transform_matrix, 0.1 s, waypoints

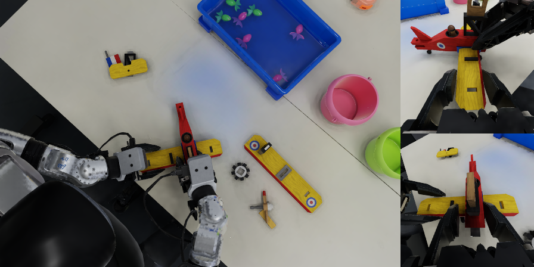R 217 -16 57, 37 74 -57, 83 -53 -16, 44. L 167 35 42, 68 -51 -52, -60 -80 1, 44. Camera 192 -68 905, 10 8 -99, 65 -76 0
right matrix: 0.419 0.831 0.366 0.217 0.417 -0.534 0.736 -0.016 0.807 -0.155 -0.570 0.057; gripper: 0.044
left matrix: 0.425 -0.597 0.681 0.167 -0.303 -0.802 -0.514 0.035 0.853 0.013 -0.522 0.042; gripper: 0.044

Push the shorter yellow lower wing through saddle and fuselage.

right matrix: 0.420 0.831 0.366 0.217 0.416 -0.534 0.736 -0.015 0.807 -0.157 -0.570 0.057
left matrix: 0.404 -0.599 0.691 0.180 -0.309 -0.801 -0.513 0.026 0.861 -0.006 -0.509 0.044; gripper: 0.000
